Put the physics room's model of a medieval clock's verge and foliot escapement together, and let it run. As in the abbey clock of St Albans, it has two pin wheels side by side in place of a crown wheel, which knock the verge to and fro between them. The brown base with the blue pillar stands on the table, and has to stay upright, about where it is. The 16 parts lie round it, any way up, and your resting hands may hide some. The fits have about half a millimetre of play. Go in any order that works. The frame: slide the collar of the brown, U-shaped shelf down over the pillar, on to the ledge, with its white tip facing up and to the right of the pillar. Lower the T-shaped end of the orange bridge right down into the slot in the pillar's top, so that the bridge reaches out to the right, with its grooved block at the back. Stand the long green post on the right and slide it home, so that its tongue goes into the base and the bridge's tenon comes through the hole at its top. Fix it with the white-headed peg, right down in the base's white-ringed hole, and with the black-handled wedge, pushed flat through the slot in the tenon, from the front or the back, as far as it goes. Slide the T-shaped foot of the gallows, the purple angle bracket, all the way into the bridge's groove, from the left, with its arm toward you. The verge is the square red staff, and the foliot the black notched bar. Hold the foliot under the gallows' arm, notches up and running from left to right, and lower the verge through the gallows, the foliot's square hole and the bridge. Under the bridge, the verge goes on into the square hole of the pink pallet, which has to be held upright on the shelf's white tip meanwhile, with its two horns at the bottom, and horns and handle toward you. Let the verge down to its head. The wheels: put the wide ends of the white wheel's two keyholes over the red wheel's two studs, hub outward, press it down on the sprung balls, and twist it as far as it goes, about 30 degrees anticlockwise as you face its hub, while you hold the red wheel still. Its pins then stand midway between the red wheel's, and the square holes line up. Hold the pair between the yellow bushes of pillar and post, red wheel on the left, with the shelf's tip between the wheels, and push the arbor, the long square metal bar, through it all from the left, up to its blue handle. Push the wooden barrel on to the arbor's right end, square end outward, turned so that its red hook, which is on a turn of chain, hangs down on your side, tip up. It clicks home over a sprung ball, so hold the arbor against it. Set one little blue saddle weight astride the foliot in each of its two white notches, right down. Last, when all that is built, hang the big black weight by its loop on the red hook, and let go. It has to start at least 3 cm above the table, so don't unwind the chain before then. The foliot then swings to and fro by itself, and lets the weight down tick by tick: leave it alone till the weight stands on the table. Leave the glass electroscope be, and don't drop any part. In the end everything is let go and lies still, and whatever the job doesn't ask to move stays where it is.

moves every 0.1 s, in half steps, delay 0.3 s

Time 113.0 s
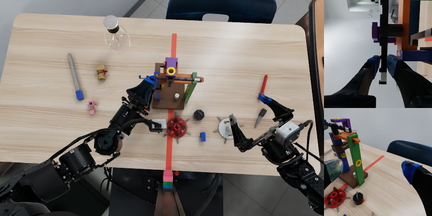C578 R553634282446501584584502554092e592592206 L496629299555502584498600499011e425614225

L501498510
L500502508
L500502504
hold
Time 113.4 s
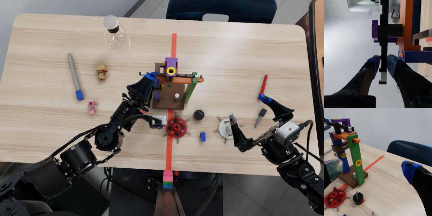C578 R553634282446501584584502554092e592592206 L496629302555502584499600499011e426614227

hold
hold
R512516507492510498496 L500500500500500500514
R527534513482518499500
